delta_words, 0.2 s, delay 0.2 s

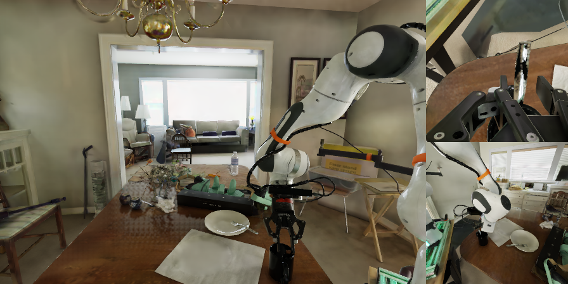R 237 451 588, -10 72 -69, -99 1 15, 40. Camera 592, 0 18 98, 100 -1 0

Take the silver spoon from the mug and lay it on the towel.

R down 5 near 3 tipaway 2 open 1
